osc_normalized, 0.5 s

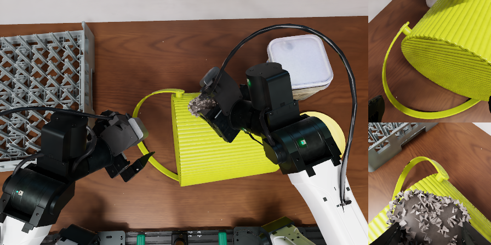R 292 -73 316, 46 58 -67, 77 -64 -3, 44. L 235 81 290, 47 -62 -63, -84 -53 -10, 91. Camera 66 -15 885, 32 -1 -95, -3 -100 0

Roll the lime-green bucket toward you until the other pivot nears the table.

[0.203, -0.294, -0.010, -0.022, 0.030, -0.217, 0.19, 0.000, 0.000, 0.000, 0.000, 0.000, 0.000, -1.00]
